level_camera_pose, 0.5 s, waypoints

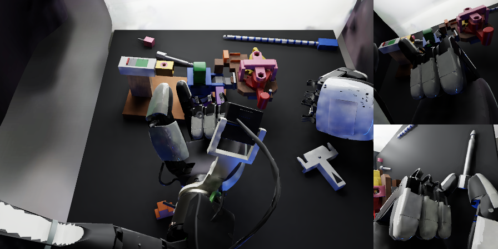R 268 452 360, 13 90 42, 95 0 -30, 14, tips 40 91 66, 43 51 71, 23 74 4, 38 72 -10, 49 71 -26. L -26 326 280, -68 -20 70, 48 60 64, 28, tips 34 -100 74, 34 -44 76, 17 -76 7, 31 -76 -4, 42 -80 -24. Camera 463, -2 83 56, 100 3 0
R567613340513590542595500470014t500500500i500500500m500500500r500500500l500500500 L493582320432480570548560564028t500500500i500500500m500500500r500500500l500500500

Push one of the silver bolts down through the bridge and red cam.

R567604340514590541595499470000 L493581320432479570548560564034t500502500i500499500
